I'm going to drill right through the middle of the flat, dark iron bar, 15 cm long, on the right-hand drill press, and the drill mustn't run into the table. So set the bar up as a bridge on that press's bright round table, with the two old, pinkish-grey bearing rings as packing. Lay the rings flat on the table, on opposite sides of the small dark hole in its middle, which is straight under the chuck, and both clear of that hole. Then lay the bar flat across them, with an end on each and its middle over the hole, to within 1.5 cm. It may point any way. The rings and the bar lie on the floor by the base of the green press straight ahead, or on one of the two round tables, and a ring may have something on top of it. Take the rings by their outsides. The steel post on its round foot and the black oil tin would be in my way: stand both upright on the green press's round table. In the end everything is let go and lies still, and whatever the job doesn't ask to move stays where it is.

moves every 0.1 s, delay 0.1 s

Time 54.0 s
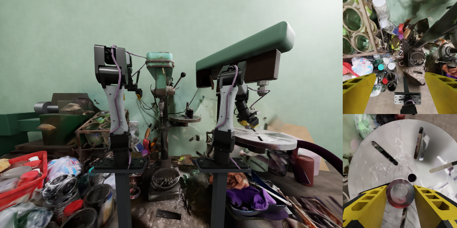C506 R634539417547588505520494402048 L431493424498589546600501503094

R533484523507504490490
R530485522507503489490
R521487516507503490490
R515488511507503491490
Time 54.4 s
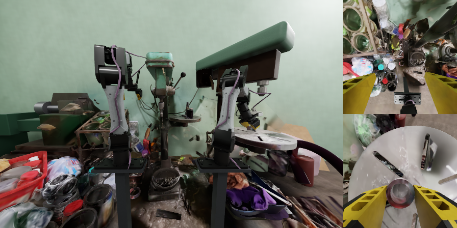C506 R640543421548587504518494402048 L431493424498589546600501503094

R512487508507503492490
R508489507506503494490
R505492505505503495490
R504493505504502496490
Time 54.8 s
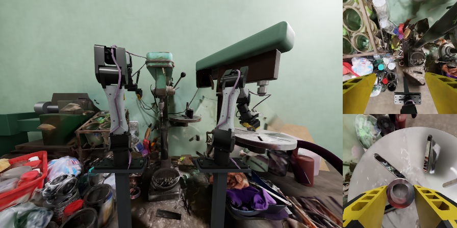C506 R641544422550587505517496402048 L431493424498589546600501503094

R502495505504502497490
R502495505504502498490
R502494506505501497490
R502494506504501497490
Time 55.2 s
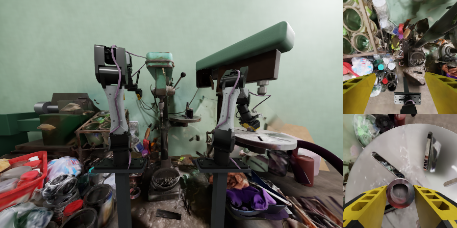C506 R641545421549587504516496401048 L431493424498589546600501503094

R502494506504501497490
R502493506504501497490
R502494506504501498490
R502494506504501498490
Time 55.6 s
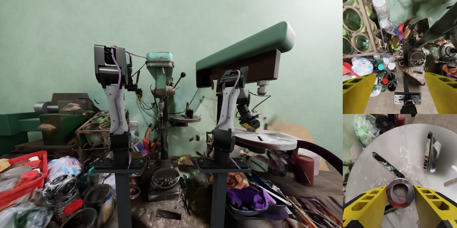C506 R641545421549587505516496401048 L431493424498589546600501503094

R502494505504501498490
R502494505503500498490
R502494504503500498490
R501494503
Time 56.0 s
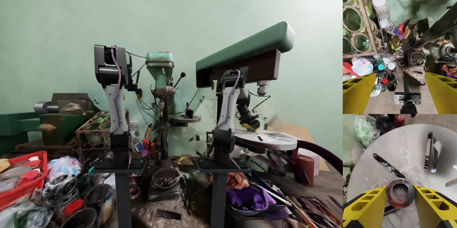C506 R641545422550587505515498401048 L431493424498589546600501503094

R501494502
R501494501
R501494500
R501494500
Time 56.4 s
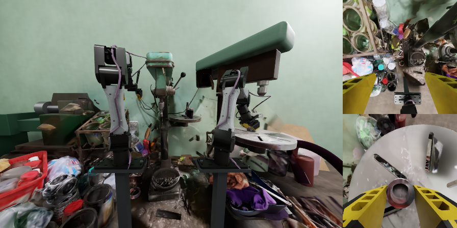C506 R641545422550586506515499401048 L431493424498589546600501503094

R500494500
R500495501
R500496500
R500498500
hold
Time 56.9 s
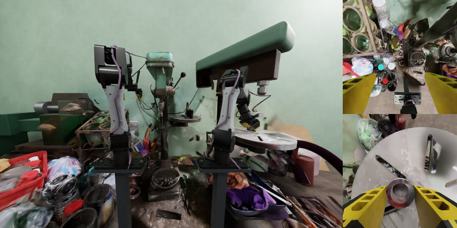C506 R641543422551586507515499401048 L431493424498589546600501503094

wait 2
R500502500
R500504500499500501490
R501506499
R501507499499500502490
R500507500
R500507501
R500507501499500502521
R500507500499500502521
R500507500499500502517
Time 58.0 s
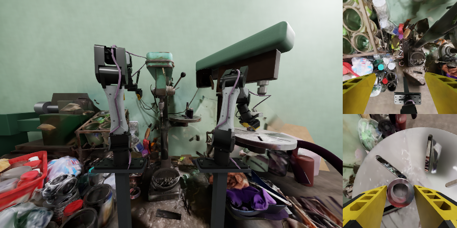C506 R641543423551586508515500401059 L431493424498589546600501503094

R499508500
R499508499
R499507499
R499501499
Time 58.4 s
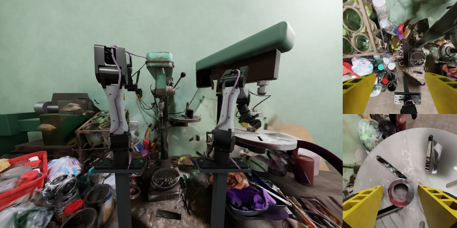C506 R641544423551586508515500401068 L431493424498589546600501503094

R499494499
R499487499
R499483498
R490482493499498501500
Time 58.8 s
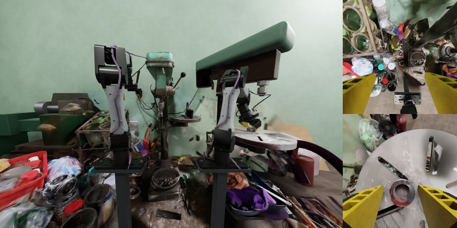C506 R642542424550586508515500401068 L431493424498589546600501503094

R482482488498496501500
R472482483499494501500
R465482480499492501500
R462486480498490501500
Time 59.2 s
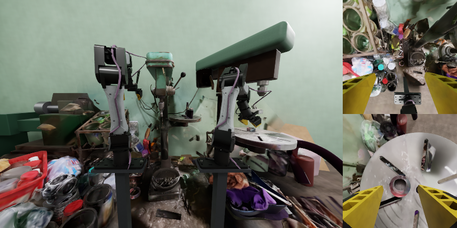C506 R639537421550586509517501401068 L431493424498589546600501503094

R461491482498489501500
R459495485497488502500
R458496486497488502500
R459496487498488502500
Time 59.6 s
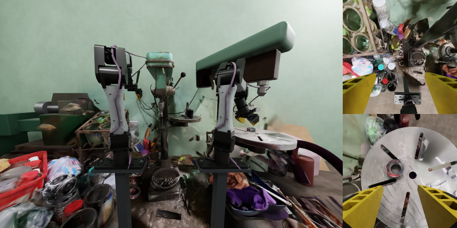C506 R629533416549586514525501403068 L431493424498589546600501503094

R459497487498489502500
R458498488498489502500
R457500490497489502500
R453502491497488503500
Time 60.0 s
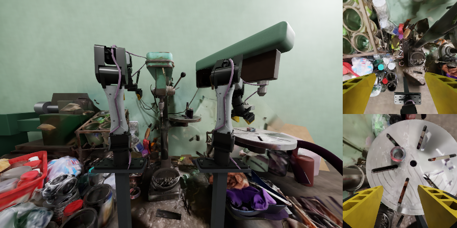C506 R618531413547586519535501406068 L431493424498589546600501503094

R450504491496488503500
R448505491496487503500
R461505491496491503500
R463508491496492503500
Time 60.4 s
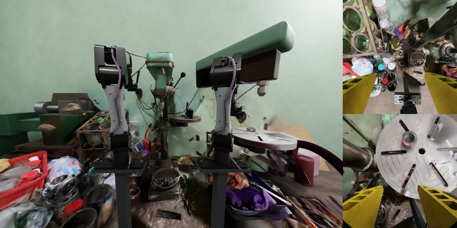C506 R603530413544587524547501412068 L431493424498589546600501503094

R461511492496492504500
R452514492496490504500
R463510491496493503500
R466513490496494503500
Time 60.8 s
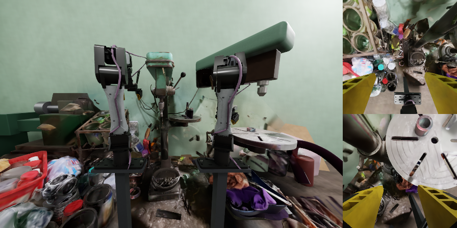C506 R591531414538588528557501418068 L431493424498589546600501503094

R465517490496493502500
R458523490495491502500
R469517490496493502500
R474518489496494501500
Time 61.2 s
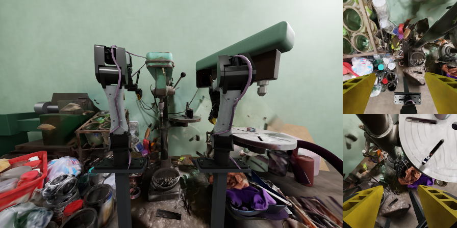C506 R579536414532590530566501425068 L431493424498589546600501503094

R473522489496493501500
R465528488496490501500
R475521491498493501500
R477520493499494500507
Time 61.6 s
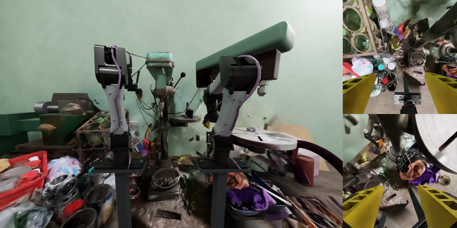C506 R569542411527592528574499432068 L431493424498589546600501503094

R476522495500493501507
R469529493499489501500
R478523493499492501500
R477523495499493501500
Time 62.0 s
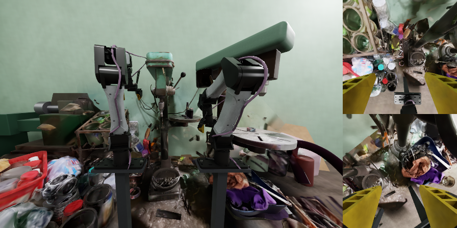C506 R561549410523593529580499440074 L431493424498589546600501503094

R474525496499492501500
R468532494498488501500
R478525493498492501500
R478523495499492501506
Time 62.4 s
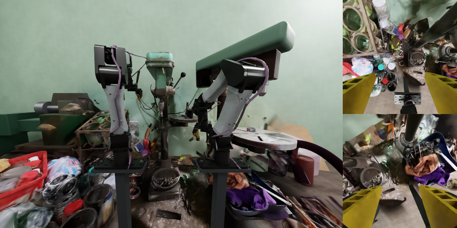C506 R552557409518594529587499450074 L431493424498589546600501503094

R473523497499491502506
R466530495498488502500
R476524494498492501500
R476522496499492501500
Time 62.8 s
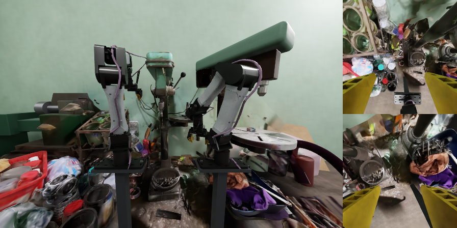C506 R543564408514595528592498460079 L431493424498589546600501503094

R473522497499491502500
R467528496498488501500
R476523494498491501500
R475521496499491501506
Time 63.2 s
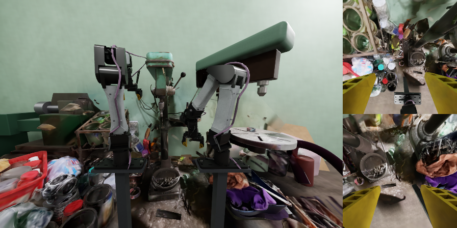C506 R534571408510596527596498471079 L431493424498589546600501503094

R472521497500490502506
R466526496499488501500
R475519497499491501500
R472517501500491502500
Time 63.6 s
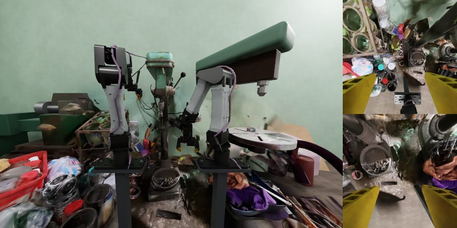C506 R525579406507596525598497483085 L431493424498589546600501503094

R467516505501490502500
R460521504501487502500
R471516501500490502500
R472515501501490502506
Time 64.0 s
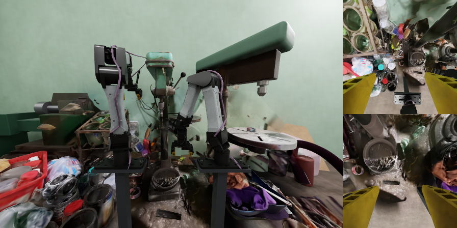C506 R516586407504597525600498493085 L431493424498589546600501503094

R469517502501488501506
R462522501500485500500
R472517499500488500500
R473516499501488500500
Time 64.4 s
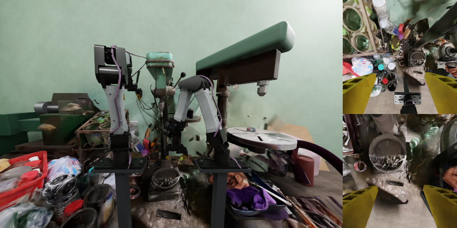C506 R505592408500597525600499504090 L431493424498589546600501503094

R472518499501488500500
R466524499500485499500
R475518498500488499500
R478516498501489499500
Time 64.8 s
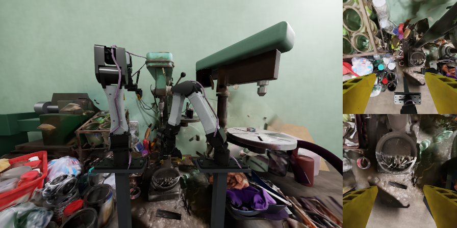C506 R496598409496597526599500515090 L431493424498589546600501503094

R479516497501489499500
R475521496501488499500
R474522495501487499500
R474522495501487499500
